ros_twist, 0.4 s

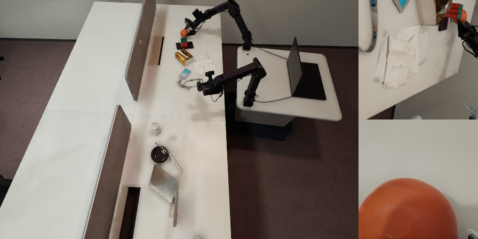R 573 -395 49, 71 26 -66, 33 -94 -2, 87. L 343 275 202, 34 -80 -50, 22 -45 87, 87. Camera 421 1155 1258, 6 -45 -89, -99 -14 0

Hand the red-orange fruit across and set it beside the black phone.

right_twist: {linear: {x: 0.028, y: 0.011, z: -0.035}, angular: {x: 0.00, y: 0.00, z: 0.00}}
right_gripper: {position: 0.084}
left_twist: {linear: {x: 0.000, y: 0.000, z: 0.000}, angular: {x: 0.00, y: 0.00, z: 0.00}}
left_gripper: {position: 0.088}
